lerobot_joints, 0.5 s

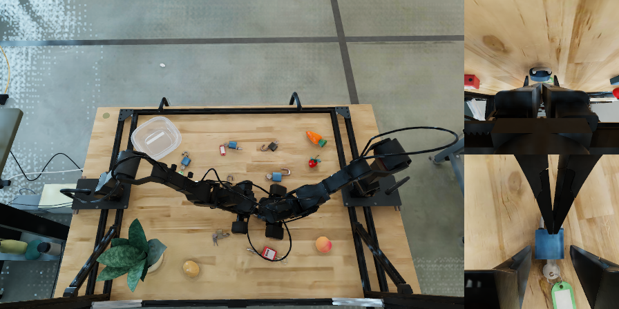R joints 20 101 46 -10 12 26, -84 -110 17, 7 45 -89, 99 -16 -1, 40. L joints -2 125 67 21 0 0, -79 -78 31, -11 -79 -60, 99 -15 1, 0. Camera -312 10 1037, 42 0 -91, -1 -100 -1
{"right_j1.pos": 19.7, "right_j2.pos": 100.5, "right_j3.pos": 45.8, "right_j4.pos": -10.5, "right_j5.pos": 12.2, "right_j6.pos": 26.4, "right_grip.pos": 50, "left_j1.pos": -1.8, "left_j2.pos": 124.7, "left_j3.pos": 66.7, "left_j4.pos": 20.7, "left_j5.pos": 0.0, "left_j6.pos": 0.5, "left_grip.pos": 0}

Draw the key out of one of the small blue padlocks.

{"right_j1.pos": 22.7, "right_j2.pos": 97.3, "right_j3.pos": 38.6, "right_j4.pos": -4.7, "right_j5.pos": 15.1, "right_j6.pos": 28.4, "right_grip.pos": 37, "left_j1.pos": -1.8, "left_j2.pos": 128.2, "left_j3.pos": 72.8, "left_j4.pos": 15.6, "left_j5.pos": 0.2, "left_j6.pos": 0.2, "left_grip.pos": 0}
